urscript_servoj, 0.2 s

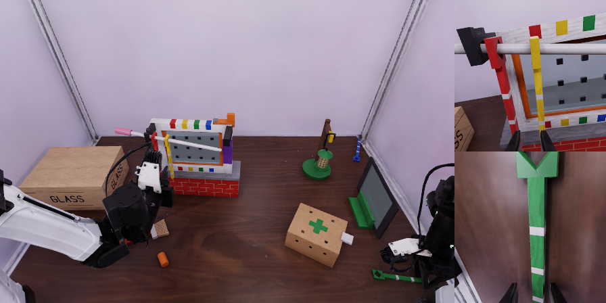R joints -26 89 43 -60 4 -107, 138 -484 19, -28 5 -96, 95 -14 -29, 30. L joints -54 94 30 64 -49 9, 330 165 196, 100 -9 1, -9 -98 -15, 19. Camera -158 -20 663, 77 2 -64, 2 -100 -1
servoj([-0.4563, 1.5529, 0.7465, -1.0473, 0.0750, -1.8762]) # right
rq_move(174) # right
servoj([-0.9367, 1.6395, 0.5257, 1.1245, -0.8475, 0.1629]) # left
rq_move(204) # left

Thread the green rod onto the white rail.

servoj([-0.4551, 1.5569, 0.7405, -1.0226, 0.0746, -1.8755]) # right
rq_move(176) # right
rq_move(202) # left
